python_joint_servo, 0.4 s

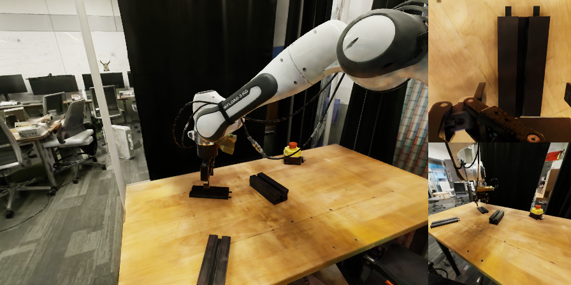R joints -10 44 25 -87 -22 127 -26, 703 119 56, 0 0 -100, -73 68 0, 85. Camera 94 485 488, 78 -51 -35, -56 -83 -4
arm.servo_j([-0.182, 0.774, 0.440, -1.514, -0.377, 2.210, -0.456])
arm.gripper.move(0.085)

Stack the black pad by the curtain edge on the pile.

arm.servo_j([-0.176, 0.777, 0.432, -1.508, -0.373, 2.208, -0.459])
